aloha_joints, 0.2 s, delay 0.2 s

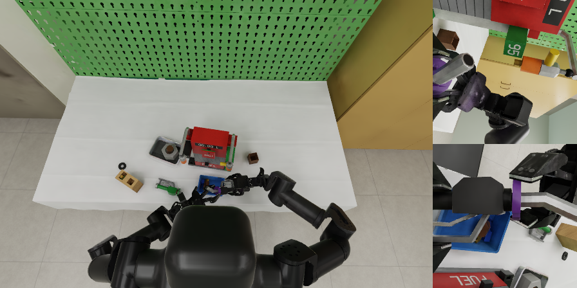R joints -33 -57 66 -111 -15 11 42, 351 -75 111, 1 72 -70, 97 17 19, 56. L joints 8 43 -51 -108 33 -23 -11, 308 -11 174, 52 -85 8, -84 -50 21, 43. Camera 70 -6 1249, 42 0 -91, 5 -100 2
[0.142, 0.755, -0.881, -1.878, 0.584, -0.408, -0.187, 0.41, -0.571, -1.000, 1.157, -1.942, -0.263, 0.187, 0.727, 0.53]

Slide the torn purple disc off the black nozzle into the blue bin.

[0.097, 0.893, -0.865, -2.008, 0.773, -0.264, -0.283, 0.00, -0.571, -0.999, 1.157, -1.943, -0.263, 0.186, 0.727, 0.14]
